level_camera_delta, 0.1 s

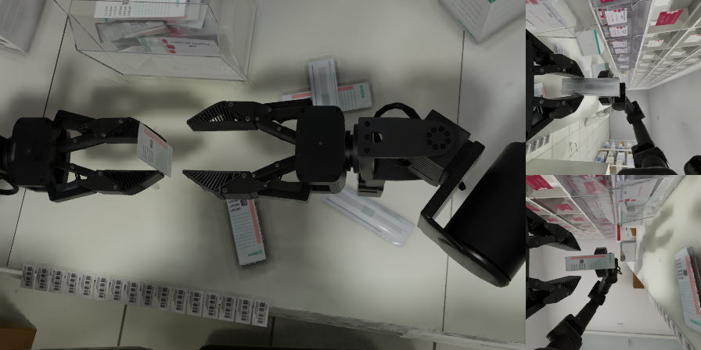R -180 639 201, -100 0 6, -6 1 -100, 50. L -242 680 208, 100 5 -4, -5 8 -100, 36. Camera 856, -16 95 25, 99 17 0

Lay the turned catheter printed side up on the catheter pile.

R500500500500500500500 L507499496492501495496
